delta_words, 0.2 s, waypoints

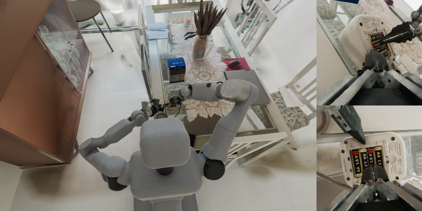R 96 1084 709, -23 91 34, -8 -37 93, 5. L 50 1088 693, 70 38 60, 71 -47 -53, 0. Camera 1143, -2 85 53, 100 3 0

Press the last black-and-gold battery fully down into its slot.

R tipaway 0 open 1 L left 1 up 4 away 1 tipaway 0
